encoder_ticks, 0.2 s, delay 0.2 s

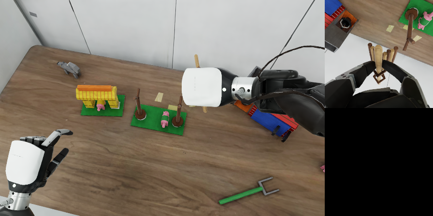R joints -93 -45 100 12 -52 -25 -21, 519 -74 224, 63 -4 -77, -26 93 -27, 8, tips -6 141 175, -4 169 169, -12 129 110, -34 125 105, -51 127 109. L joints 24 21 4 -42 63 4 1, 329 257 158, 66 -37 -66, 65 -17 74, 45, tips 55 123 171, 51 189 164, 41 132 105, 62 129 97, 78 128 96. Camera 169 -42 764, 46 10 -88, 22 -98 0
988,1530,3181,2180,1458,1759,1813,8,-6,141,175,-4,169,169,-12,129,110,-34,125,105,-51,127,109,2321,2288,2092,1571,2770,2092,2055,45,55,123,171,51,189,164,41,132,105,62,129,97,78,128,96

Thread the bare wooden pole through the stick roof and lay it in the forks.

842,1608,3340,2217,1374,1753,1687,0,-6,141,175,-4,170,169,-12,129,110,-34,125,105,-51,127,109,2321,2288,2092,1571,2770,2092,2055,50,55,123,171,51,188,164,41,132,105,62,129,97,78,128,96
